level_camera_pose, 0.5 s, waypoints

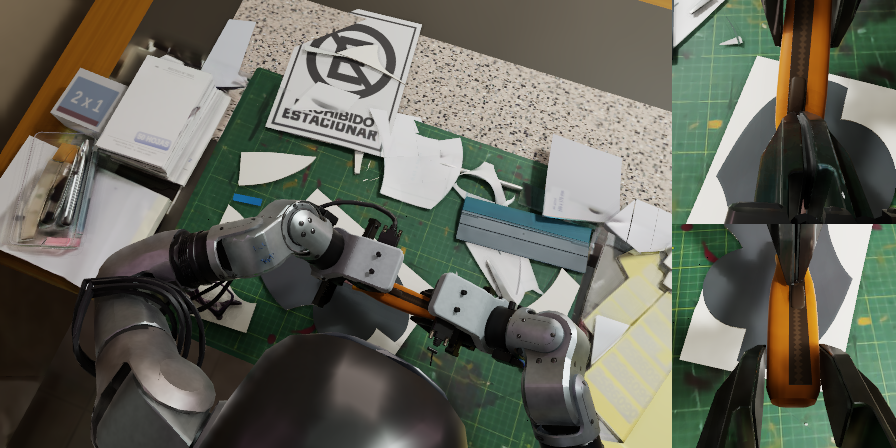R 113 642 83, -65 70 30, 44 2 90, 28. L 58 643 110, 63 72 -28, -41 1 -91, 0. Camera 718, 0 96 29, 100 0 0
R528660271435570530544502590028 L515661278563572472459501409000

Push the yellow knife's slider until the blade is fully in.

R528660271434569530543501590000 L520660274564571470457500410000
